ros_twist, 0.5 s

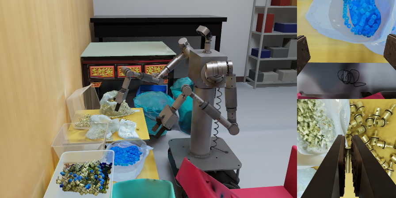R 599 -85 144, 35 -1 -94, -28 -95 -10, 5. L 372 454 210, 58 3 -81, 3 -100 -1, 78. Camera 552 1775 902, -10 -93 -34, -99 10 0

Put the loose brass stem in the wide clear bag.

right_twist: {linear: {x: 0.026, y: 0.024, z: 0.020}, angular: {x: 0.00, y: -0.06, z: 0.07}}
right_gripper: {position: 0.000}
left_twist: {linear: {x: 0.000, y: 0.000, z: 0.000}, angular: {x: 0.00, y: 0.00, z: 0.00}}
left_gripper: {position: 0.078}
